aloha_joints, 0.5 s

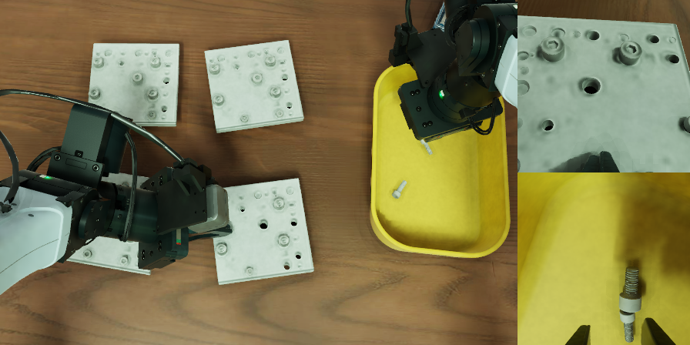R joints 5 120 91 -55 -2 -15, 420 -219 55, 5 5 -100, 32 -95 -3, 22. L joints -16 105 47 -14 52 60, 280 39 48, -1 -80 -60, -99 -6 11, 0. Camera 142 4 712, 30 -2 -95, 0 -100 2
[-0.288, 1.826, 0.827, -0.240, 0.911, 1.041, 0.00, 0.091, 2.102, 1.588, -0.954, -0.041, -0.257, 0.22]

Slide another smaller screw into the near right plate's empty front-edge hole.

[-0.288, 1.843, 0.820, -0.241, 0.863, 1.037, 0.00, 0.088, 2.127, 1.594, -0.940, -0.013, -0.254, 0.24]
